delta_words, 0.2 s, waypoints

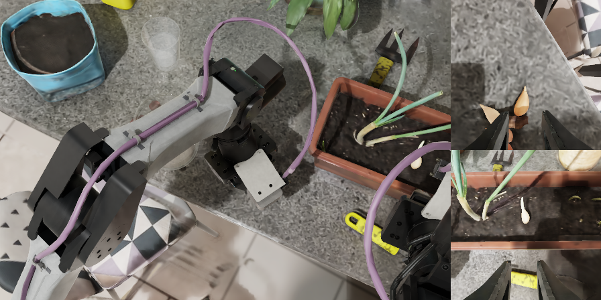R 269 646 149, 28 69 66, 92 0 -40, 20. L 44 812 219, 24 91 -34, -83 0 -56, 25. Camera 854, 0 95 32, 100 0 0

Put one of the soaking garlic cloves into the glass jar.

R right 0 tipaway 0 open 1 L left 1 away 1 tipaway 0 close 1
